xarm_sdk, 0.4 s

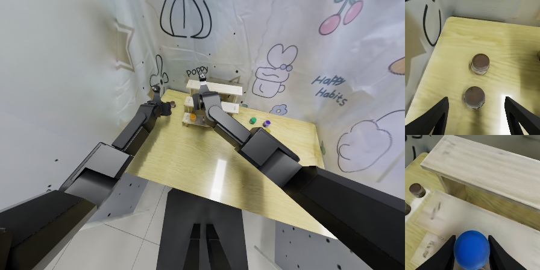R 639 35 163, 72 18 -67, 24 -97 -1, 34. L 661 244 86, 77 -7 -64, -9 -100 0, 59. Base. Camera 218 26 573, 48 0 -88, 3 -100 1
right.set_servo_cartesian([639.0, 35.4, 162.8, -179.6, -48.2, 13.7])
right.set_gripper_position(289)
left.set_servo_cartesian([660.6, 244.2, 86.2, 180.0, -50.6, -5.0])
left.set_gripper_position(504)
base.move(0.0, 0.0, 0.0)

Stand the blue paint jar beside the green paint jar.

right.set_servo_cartesian([614.8, -61.1, 173.9, -180.7, -48.7, 9.5])
right.set_gripper_position(238)
left.set_gripper_position(512)
